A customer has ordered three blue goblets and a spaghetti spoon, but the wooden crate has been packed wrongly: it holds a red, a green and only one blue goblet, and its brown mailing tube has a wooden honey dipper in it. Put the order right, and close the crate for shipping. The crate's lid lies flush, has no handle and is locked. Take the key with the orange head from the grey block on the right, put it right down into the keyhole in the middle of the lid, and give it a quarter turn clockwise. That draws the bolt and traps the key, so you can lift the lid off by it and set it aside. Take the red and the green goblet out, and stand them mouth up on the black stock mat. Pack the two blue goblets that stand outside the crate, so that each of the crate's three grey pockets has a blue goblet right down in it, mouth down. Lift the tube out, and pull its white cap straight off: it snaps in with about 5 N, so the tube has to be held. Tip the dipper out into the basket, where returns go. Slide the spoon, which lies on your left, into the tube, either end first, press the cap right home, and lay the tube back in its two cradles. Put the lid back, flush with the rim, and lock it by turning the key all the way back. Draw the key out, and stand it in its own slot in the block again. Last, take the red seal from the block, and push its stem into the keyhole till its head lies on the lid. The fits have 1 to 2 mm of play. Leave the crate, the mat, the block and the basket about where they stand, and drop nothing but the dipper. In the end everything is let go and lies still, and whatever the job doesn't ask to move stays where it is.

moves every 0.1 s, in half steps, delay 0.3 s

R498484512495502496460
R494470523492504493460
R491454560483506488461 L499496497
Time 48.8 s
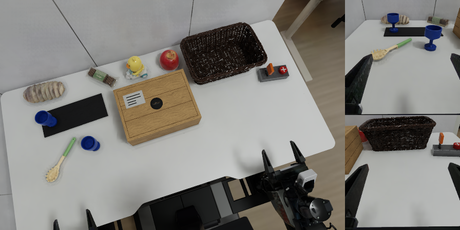C575 R583681275473496596596503527092 L423688225470500595595498530092

R491452592473510485480
R485474598468504487492
R493492597472504491500
R514502593475512492500
R509508562483508494500
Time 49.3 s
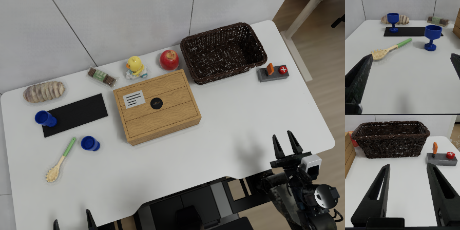C575 R580669287475506597597499525040 L423688225470500595595498530092

R506510559484504497500
R508512566486502498500
R514512580484504497500
R512518559486504498500
R513522557486502498500
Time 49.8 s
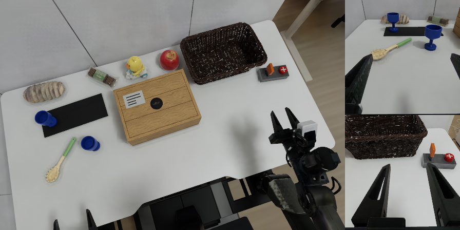C575 R582668304481518596598497520040 L423688225470500595595498530092

R515526564488502498500
R520528574486504498500
R514530553485502499500
R517532552487502500500
R523536558490502499500
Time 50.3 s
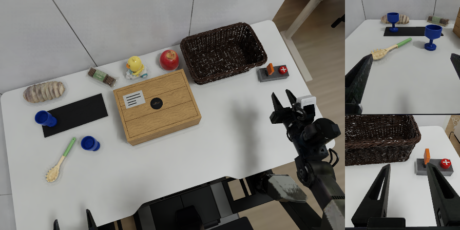C575 R585671319484527595598497517040 L423688225470500595595498530092

R527544566487504500500
R520540547487502500500
R518540542489502501500
R520538540491502501500
R520538540491502501500
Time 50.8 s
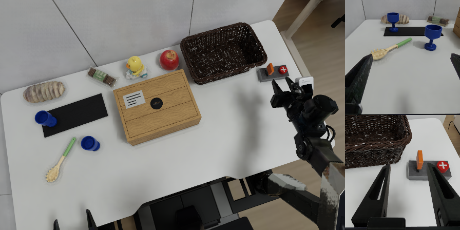C575 R590678331486536592599498515040 L423688225470500595595498530092

R518536533491500501500
R515528526
R511520518
R508518513496502501500
R507516511
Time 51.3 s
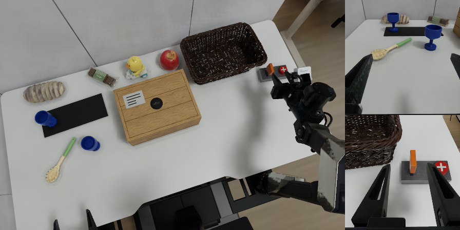C575 R594684339487539591599499515040 L423688225469500595595498531092

R507514511
R507514511
R510514509
R508514509496500499500
R506510508
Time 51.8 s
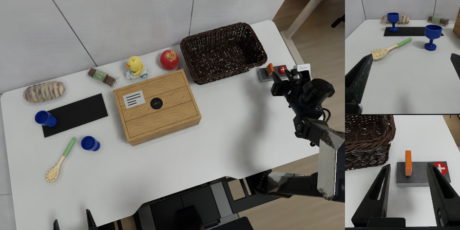C575 R595687342488541591599499514040 L423688225469500595595498531092

R503506503
hold
hold
hold
R497512501
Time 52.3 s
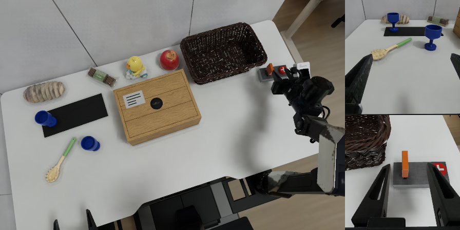C575 R596688344488542590599499514040 L423688225469500595595498531092

R496524505
R492546512
R489558515495500503500
R489552509495498503500
R488544511495498503487
R491534516497498501487
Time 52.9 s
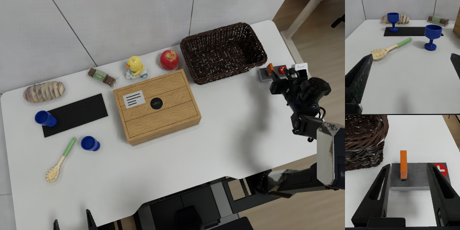C575 R596694346488540591599499513040 L423688225469500595595498531092

R488532517497498501493
R491524508
R491516508
R494508513
R492506516
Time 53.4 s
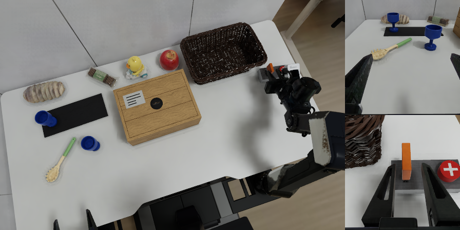C575 R595701349487542590599500514028 L423688225469500595595498531092

R492506516
R492504512
R492504510
R494504513
R493504508500500500471
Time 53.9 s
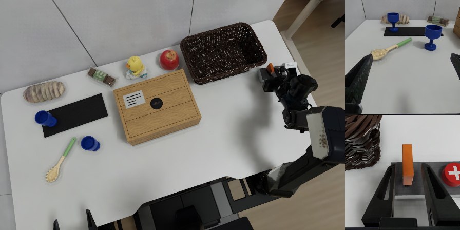C575 R595702352487542590599500514028 L423688225469500595595498531092

R494502504500500500471
R494500500500498500485
R496500501502500501491
R496500501502500501491
R496500501500500500491
